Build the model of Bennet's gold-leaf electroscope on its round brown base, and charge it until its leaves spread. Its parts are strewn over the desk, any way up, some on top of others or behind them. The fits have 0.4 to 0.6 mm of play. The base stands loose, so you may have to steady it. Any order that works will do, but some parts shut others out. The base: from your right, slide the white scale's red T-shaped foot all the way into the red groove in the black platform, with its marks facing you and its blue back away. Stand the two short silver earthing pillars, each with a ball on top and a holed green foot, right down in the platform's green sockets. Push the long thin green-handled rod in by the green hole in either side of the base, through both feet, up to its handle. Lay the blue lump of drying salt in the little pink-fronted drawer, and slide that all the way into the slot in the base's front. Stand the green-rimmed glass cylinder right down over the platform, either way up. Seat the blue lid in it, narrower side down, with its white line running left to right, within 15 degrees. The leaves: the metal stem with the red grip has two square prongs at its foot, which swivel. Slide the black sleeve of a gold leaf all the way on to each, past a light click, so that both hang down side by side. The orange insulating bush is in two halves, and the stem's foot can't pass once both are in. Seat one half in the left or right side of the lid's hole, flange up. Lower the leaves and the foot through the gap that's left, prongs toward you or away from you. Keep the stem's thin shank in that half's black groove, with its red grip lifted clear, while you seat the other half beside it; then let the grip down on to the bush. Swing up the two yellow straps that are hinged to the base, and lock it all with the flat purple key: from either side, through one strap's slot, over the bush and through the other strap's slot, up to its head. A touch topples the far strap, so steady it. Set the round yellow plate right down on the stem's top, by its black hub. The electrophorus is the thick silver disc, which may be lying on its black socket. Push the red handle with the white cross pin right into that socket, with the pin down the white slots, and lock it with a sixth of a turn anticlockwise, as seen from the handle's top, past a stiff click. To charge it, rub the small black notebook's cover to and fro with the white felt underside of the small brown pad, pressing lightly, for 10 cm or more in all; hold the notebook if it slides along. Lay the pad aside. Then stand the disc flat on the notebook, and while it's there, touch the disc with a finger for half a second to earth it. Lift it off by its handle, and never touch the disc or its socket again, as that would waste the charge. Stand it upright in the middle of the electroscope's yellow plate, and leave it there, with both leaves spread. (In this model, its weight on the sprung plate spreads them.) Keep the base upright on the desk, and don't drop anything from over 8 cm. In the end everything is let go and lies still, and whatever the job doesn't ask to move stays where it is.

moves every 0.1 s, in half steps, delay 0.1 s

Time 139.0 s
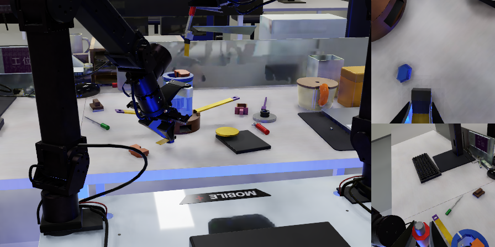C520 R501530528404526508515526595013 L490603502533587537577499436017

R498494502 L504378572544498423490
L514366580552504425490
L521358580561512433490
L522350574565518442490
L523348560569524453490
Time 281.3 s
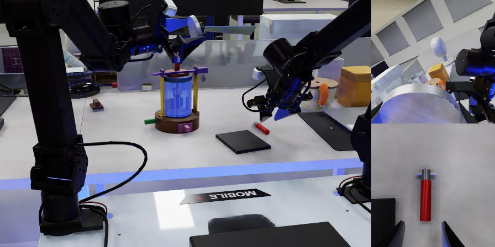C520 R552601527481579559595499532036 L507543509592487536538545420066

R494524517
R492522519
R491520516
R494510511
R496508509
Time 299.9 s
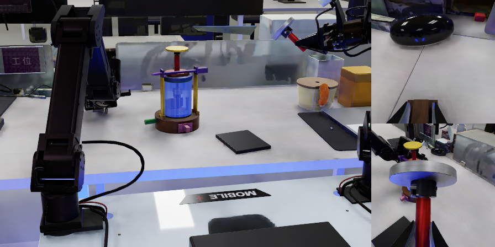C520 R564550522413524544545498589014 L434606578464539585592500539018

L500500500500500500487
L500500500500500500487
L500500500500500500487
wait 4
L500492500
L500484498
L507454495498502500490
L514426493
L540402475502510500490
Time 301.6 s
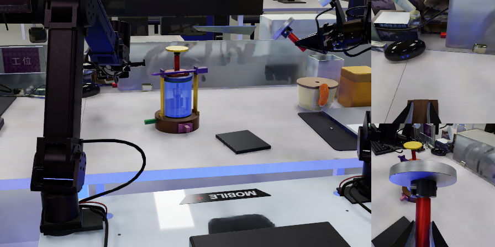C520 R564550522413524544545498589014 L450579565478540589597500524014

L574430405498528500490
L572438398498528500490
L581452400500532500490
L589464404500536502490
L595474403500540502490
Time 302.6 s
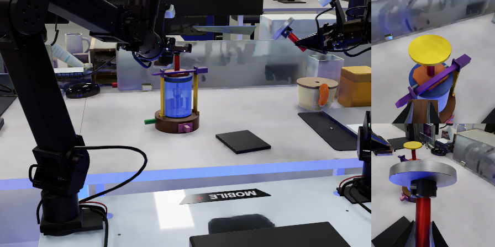C520 R564550522413523544545498589014 L491561522528540587595500469014

L617566507502524498490
L618564503505522497490
L614566492505522495490
L611568484505522495490
L608570473507522495490
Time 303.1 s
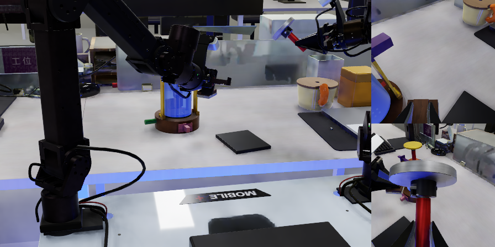C520 R564550522413523544545498589014 L518580520545542579587500451014

L605572466507522495490
L582568468505518495490
L561562472505512495490
L531542486505506495490
L513528497
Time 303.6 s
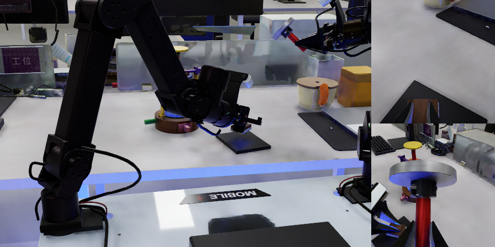C520 R564550522413523544545498589014 L537599513557541572578500438014

L501506504
hold
L500494502
hold
hold
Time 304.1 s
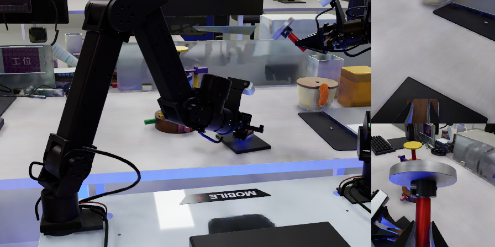C520 R564550522413523544545498589014 L538602513557539572578500438014

hold
hold
hold
L500506498
L499512496498502502490
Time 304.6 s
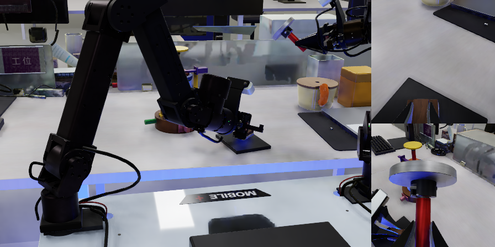C520 R564550522413523544545498589014 L538602513557538572578500438014

L499514496
L498510498
L498508498
L500504498
L500504498
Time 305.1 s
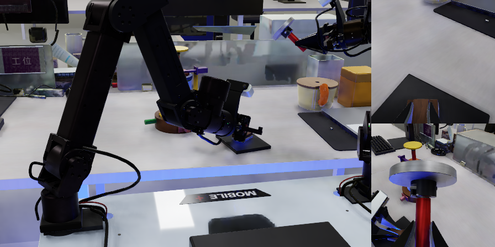C520 R564550522413523544545498589014 L537603512557539572578500438014

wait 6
L500504500
L495506513
L491508527
L487508534
L482510537
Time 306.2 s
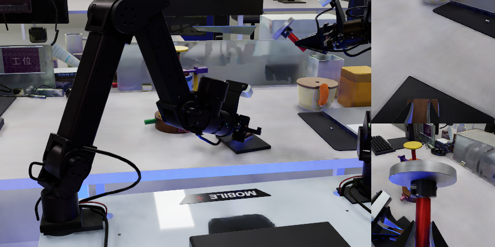C520 R564550522413523544545498589014 L537604515559538571577499436014

L495510505
L508512473
L516516452
L517516444
L515520444495500503490
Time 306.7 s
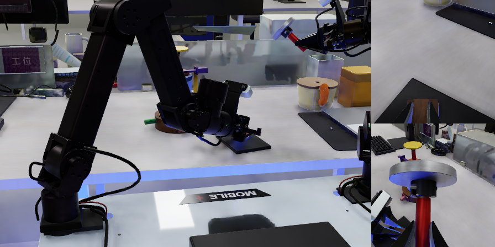C520 R564550522413523544545498589014 L538604514558537573578501438014

L515520444493500505490
L502522482493500505490
L487522516493502505490
L478522536495502505490
L472522545494500507490
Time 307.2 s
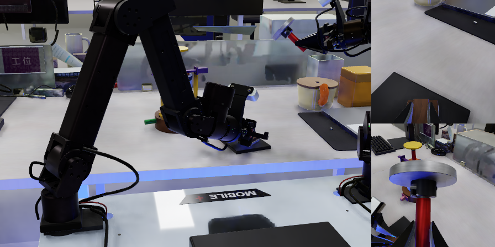C520 R564550522413523544545498589014 L540604509560536572577498436014

L470524545494498509490
L470522545494498509490
L486526507494498509490
L500528471494498507490
L508528451494498507490
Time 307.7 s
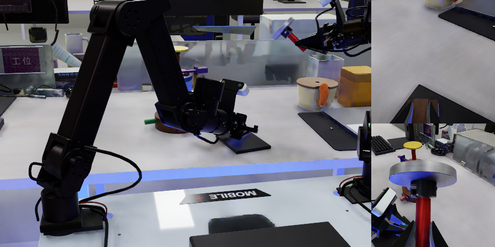C520 R564550522413523544545498589014 L537604518559535573578499437014

L514528442493500507490
L517528438490502508490
L514528442490504508490
L506528458490502508490
L497528485490502508490
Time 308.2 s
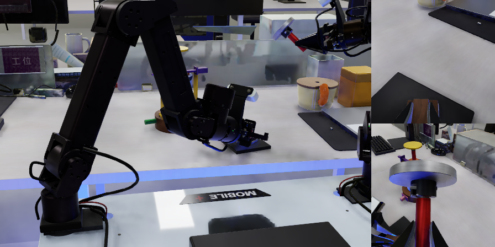C520 R564550522413523544545498589014 L540604508558534574579500438014

L489528502490502508490
L488528510492504509490
L489528504492502509490
L487528505492500509490
L484528507492498509490
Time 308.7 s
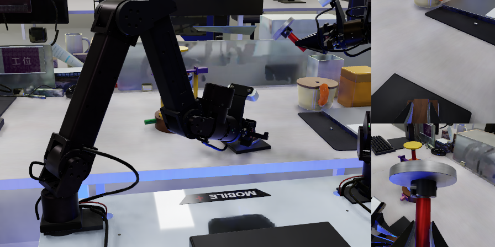C520 R564550522413523544545498589014 L541604509560535572577499436014

L483526511492498509490
L481528512494498509490
L479528514494498511490
L482528509494496509490
L483528503494496511490
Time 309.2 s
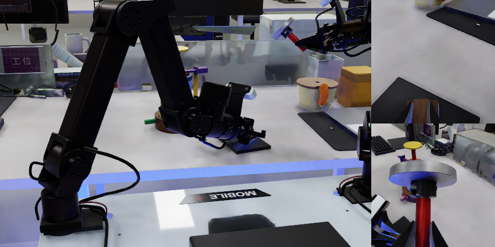C520 R564550522413523544545498589014 L540604511561535571576498435014

L485526501494496509490
L486528499492496509490
L500500500500500500490
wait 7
L500488500
L500476500
L473466494
L449456492
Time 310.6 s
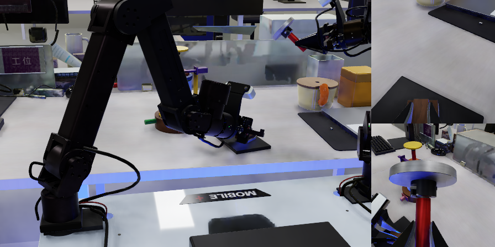C520 R564550522413523544545498589014 L538603511560537571577499436014

L424464484
L411480478
L397488463
L393486454507504495490
L415496458507504495490
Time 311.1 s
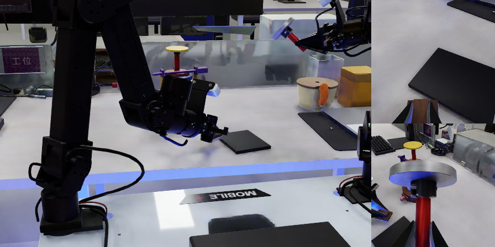C520 R564550522413523544545498589014 L515601505558539572578499438014

L440508465507504495490
L475510481507504495490
L499506496507504493490
L507496504507504493490
L507490504505502495490
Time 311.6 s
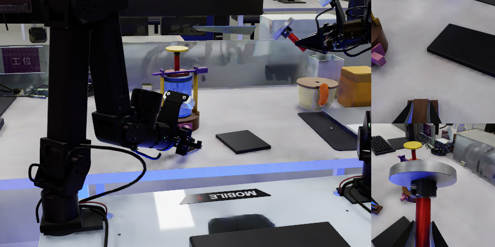C520 R564550522413523544545498589014 L504606499559538572577499437014

L506490499
L504490501
L504490501
L504490501
L504492503
L504494501
